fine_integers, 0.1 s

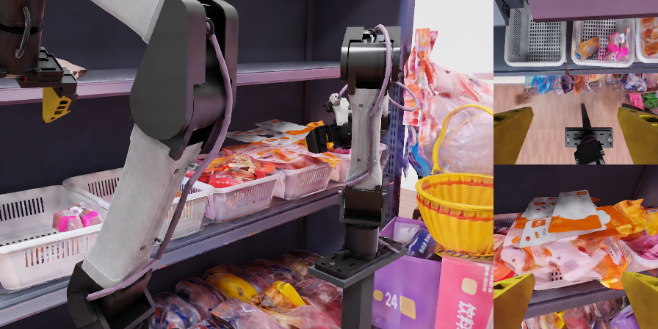R 275 -484 165, 92 -19 -35, -19 -98 4, 94. L 190 292 319, 49 1 -87, -2 -100 -2, 94. Camera -482 489 412, 71 -66 -25, -68 -73 0
27462,-48377,16480,24620,-1981,17098,9440,19009,29243,31865,-30246,315,-7887,9440

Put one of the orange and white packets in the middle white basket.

31370,-49262,18060,24002,-1181,17612,9440,19009,29243,31866,-30246,315,-7887,9440
